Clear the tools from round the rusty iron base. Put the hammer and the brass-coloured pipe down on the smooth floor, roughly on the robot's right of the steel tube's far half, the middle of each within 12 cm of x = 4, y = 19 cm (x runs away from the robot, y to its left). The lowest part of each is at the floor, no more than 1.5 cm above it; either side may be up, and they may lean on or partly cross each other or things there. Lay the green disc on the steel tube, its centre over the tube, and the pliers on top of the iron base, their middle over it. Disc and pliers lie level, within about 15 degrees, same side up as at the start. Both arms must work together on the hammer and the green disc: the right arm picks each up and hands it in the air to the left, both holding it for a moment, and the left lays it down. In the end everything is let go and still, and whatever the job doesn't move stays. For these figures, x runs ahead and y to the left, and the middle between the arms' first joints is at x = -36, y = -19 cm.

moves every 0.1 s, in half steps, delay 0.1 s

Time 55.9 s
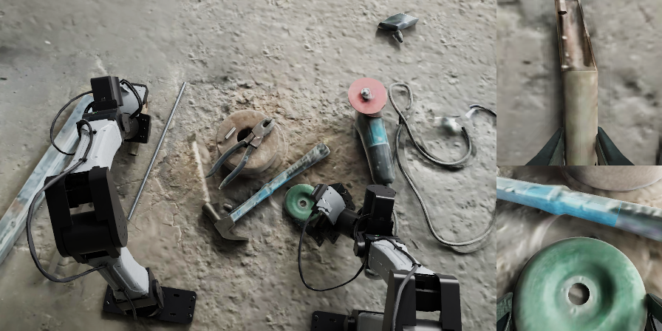C575 R530762302431557545555501583091 L429763351506594535599499485022

R503500506
R503500506
R505500505
R505500505
R503500506
R503500506
R503500506
R503500506
R503500506
R505500505
R504500503
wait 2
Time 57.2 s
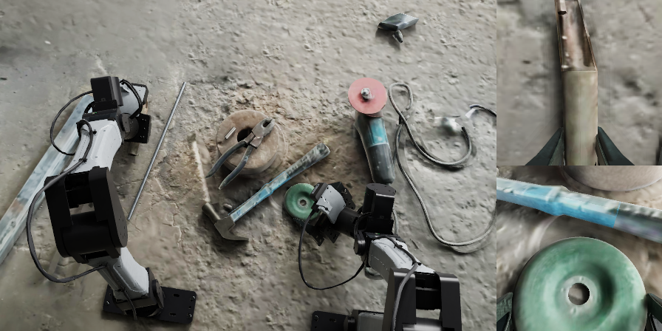C575 R530762302431558544555501583091 L429763351506594535599499485022

hold
hold
hold
R502488502 L500498502500500500524
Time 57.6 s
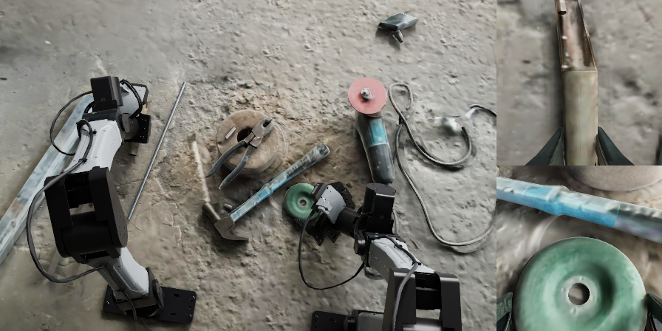C575 R530762302431558544555501584091 L429763351506594534599499485022

R502478500 L500498502500500500524
R494450499502496498500 L500498502500500500520
R484422500504490499500
R484432502504490499500 L500504500
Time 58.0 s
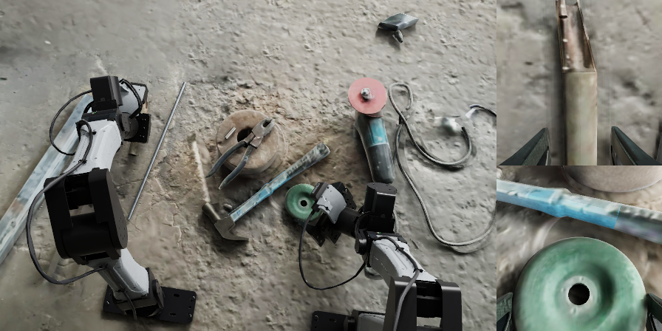C575 R530757302432559544554501584091 L429762351506593535599500485045

R467438492500486500500 L500498498
R451448480494482501500 L499492496
R441440480494478501500 L499488496
R434436487500478502500 L499474494
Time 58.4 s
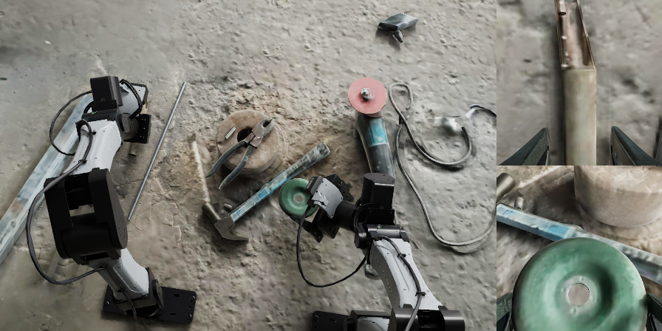C575 R523747302428559537546500589091 L430762350506594534599499485045

R428444488500480502500 L499460492
R419452483498478502500 L499452492
R442464488498486502500 L497462494502502502500
R441464496500488502500 L504460487502508500500
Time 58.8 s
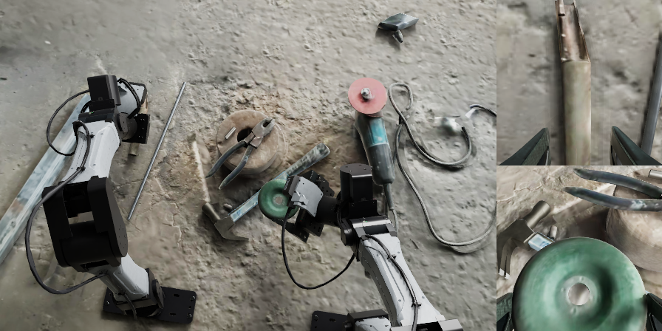C575 R512740299424559527533499594092 L430756349506593536599500485045

R435468495498488502500 L511458476504514499500
R435470497498488502500 L511460476502514500500
R446476501498490502500 L524462467508524497500
R460484503498494502500 L536476455507532495500
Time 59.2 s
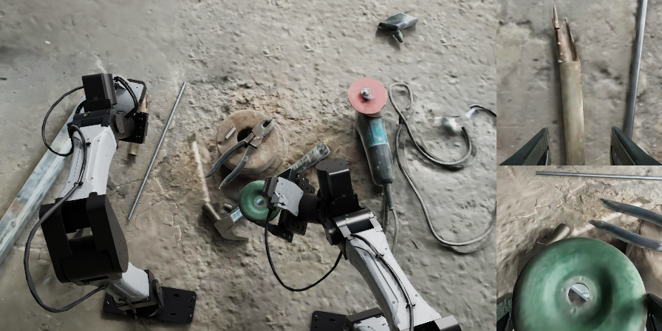C575 R502737298422559520525499597092 L431747348508591540598501478045

R472488502 L553488442507542493500
R482488502 L561490443509548493500
R491488505 L567490446513552492540
R493488507 L570492448513554490540
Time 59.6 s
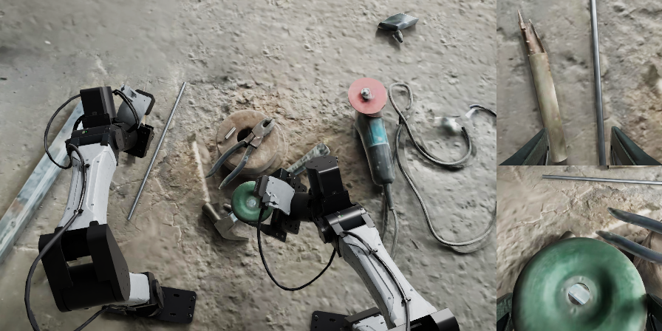C575 R500737298422560518523501597092 L438744339519589542592500460063

R493488505 L574492448515556488535
R493488505 L576492449515556488515
R493488507 L578494447512556486508
R493488505 L579494445512558484500
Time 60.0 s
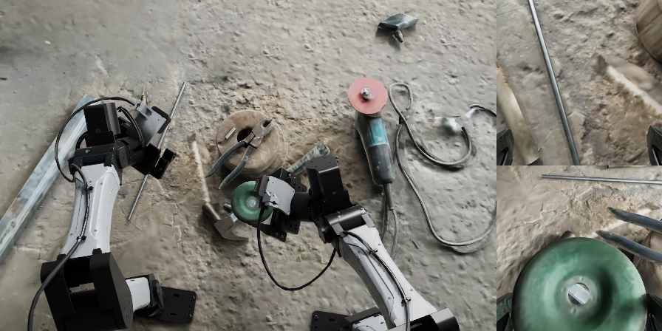C575 R500737298422560518523501597092 L448741332533584543578501438098

R493488505 L579494443510558483500
R493488505 L579494441510556483500
R493488505 L581494439508556481500
R493488505 L580494437507556479500
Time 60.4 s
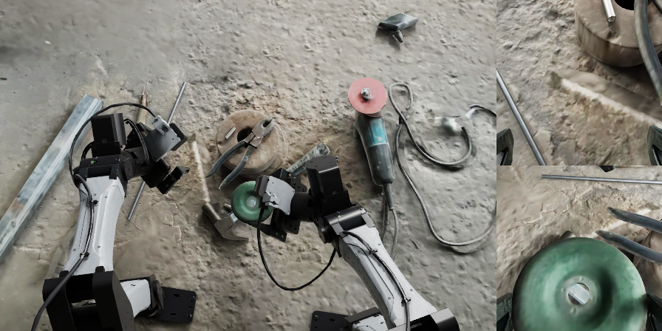C575 R500737298422560518523501597092 L458739325549578538560501420098

R493488507 L578494435505556479500
R493488507 L578494433503556477500
R495490507 L577492431501556478500
R497494504 L577492429501556476500
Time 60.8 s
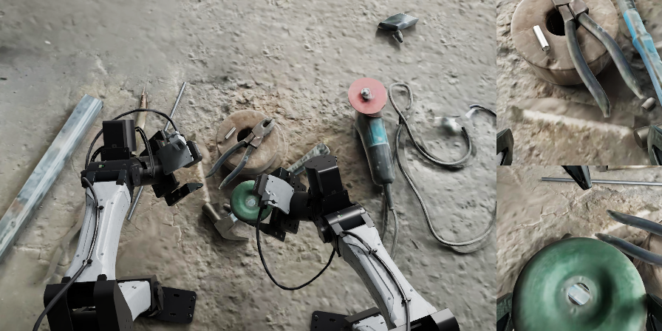C575 R499736298422559518524502597092 L468736317564572527537502407098

R496496503 L573494432499554476500
R497496504 L564494439497548478500
R496496503 L553498446493540481500
R499496504 L537500463492526485500
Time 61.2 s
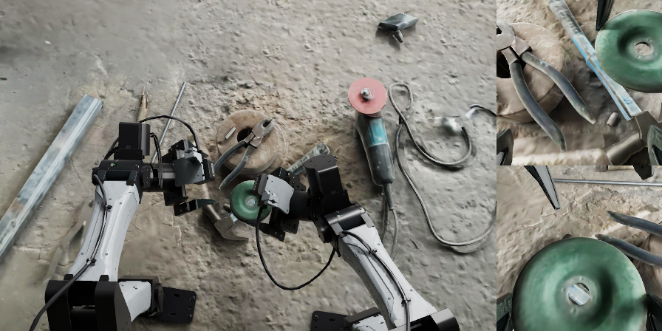C575 R499736298422559518524502597092 L478735309574566511513502401098

R499496504 L530498470492522485500
R499496504 L529496474494520487500
R499496504 L529496476492520487500
R499496504 L527496478492518489500
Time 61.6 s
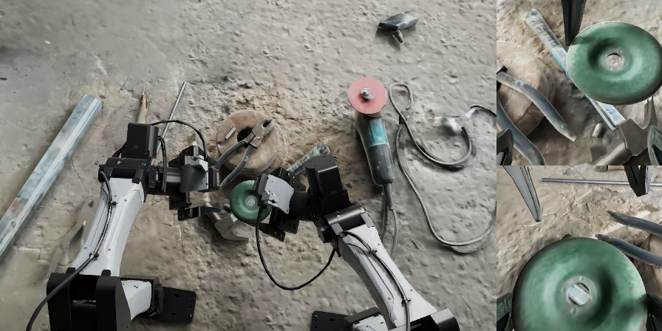C575 R499736298422559518524502597092 L481735306577563504504502400098

R499496504 L526494480492516489500
R498496502 L520496483493512491500
L520496483493510491500
L520496483491512491500
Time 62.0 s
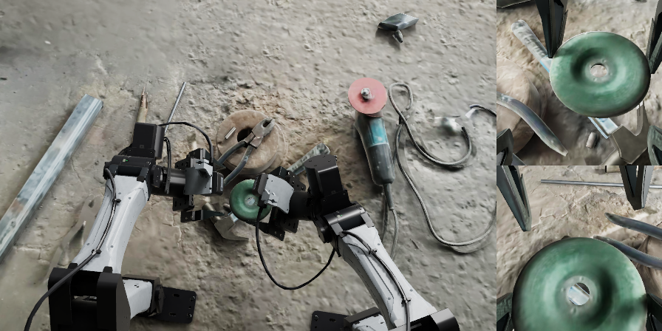C575 R499736298421559519524501597092 L483734304579562500498503400098

L518496485491510491500
L515498488491508491500
L511498490491506493500
L511498490491504493500
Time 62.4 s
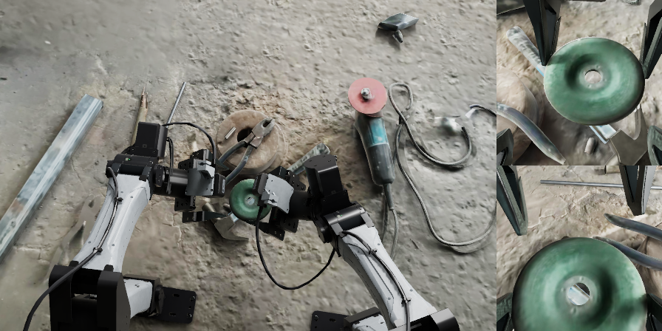C575 R499736298421559519524500597092 L485734303579561498495503400098

L509500493491504493500
L509500493491504493500
L509500493491504495500
L509500493489502495500
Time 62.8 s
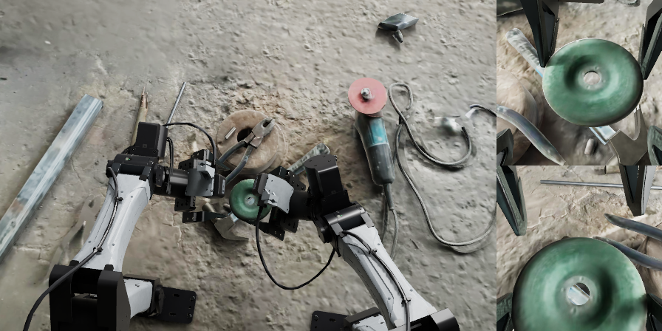C575 R499736298421559519524500597092 L485734303580560498495504400098

L509500493489502495500
L509500493489502495500
L507500493489502495500
L507500493489502495500
L507500493489502495500
L507500495491502495500
L507500495491502495500
L507500495491502495500
L507498495493502495500
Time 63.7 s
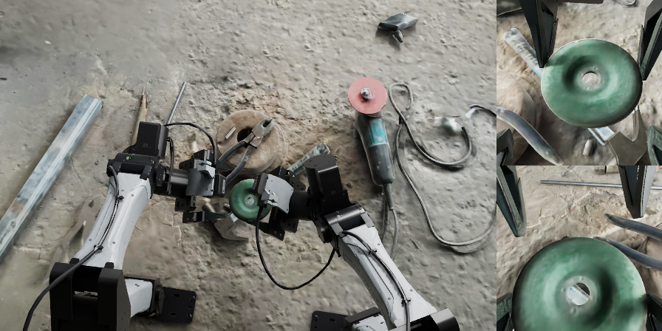C575 R499736298421559519524500597092 L485734303580560497494502400098

L507498495493502495500
L507500495494502497500
L505500495494502497500
L505500495494502497500
L505500495494502497500
L505500495494502497500
L505500495494502497500
L506500497496502497500
L506500497496502497500
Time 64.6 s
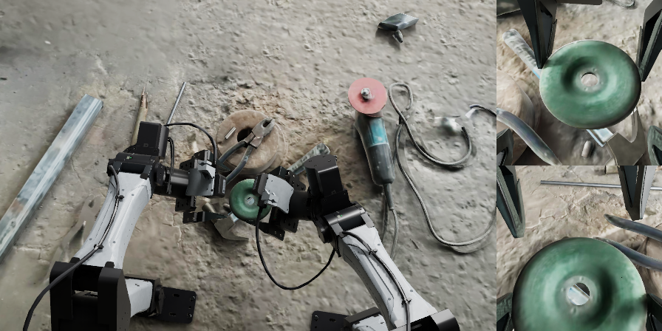C575 R499735298421559519524500597092 L485734303580560496494501400098

L506500497
L504498497
L504498497
L510502497496506497500
L518506496496510497500
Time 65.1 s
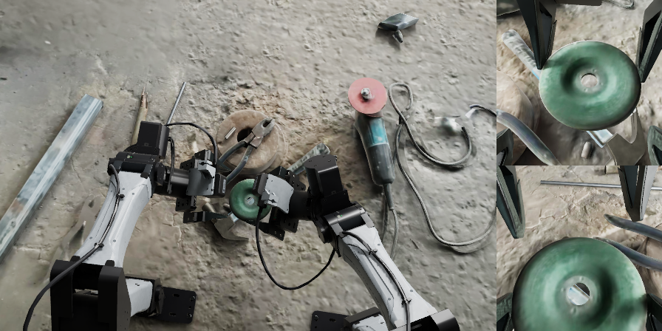C575 R499735298421559519524500597092 L485734303580559495493501400098

L529510494496516499500
L533510493498520498500
L532510496500518498500
L526508497500516498500
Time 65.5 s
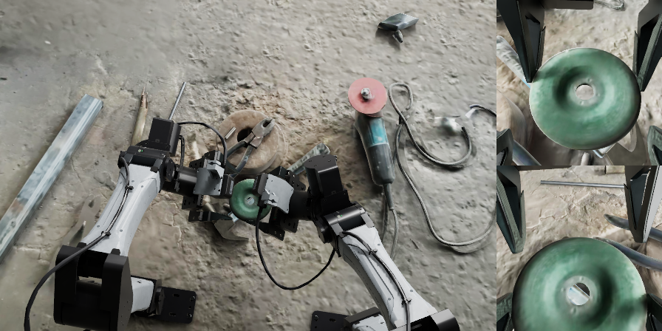C575 R499735298421559519524500597092 L490735302580559487484500401098

L522506495498512498500
L522502495500512498500
L520502495498510498500
L517502494498510498500
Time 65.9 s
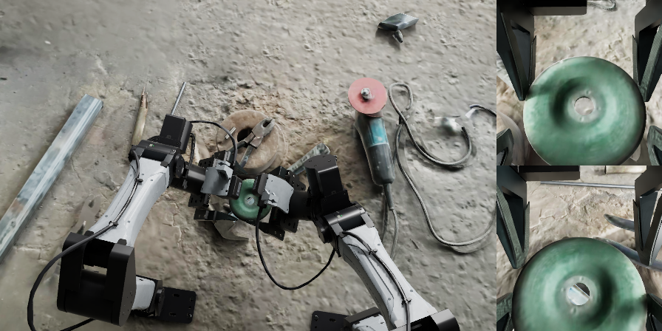C575 R499735298421559519524500597092 L493736301579559482478500402098

L517502494498508498500
L511502494496506499500
L507502495
L504502499496500499495
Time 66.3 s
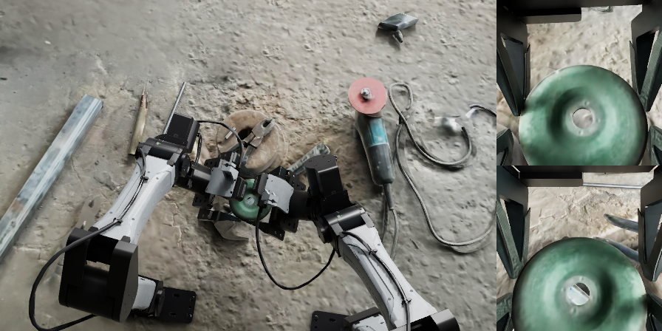C575 R499736298421559519524500597092 L495736301578559480475500403098

L502502498496500499495
L504502497498500498490
L504502499498500498490
L504502501498500498490
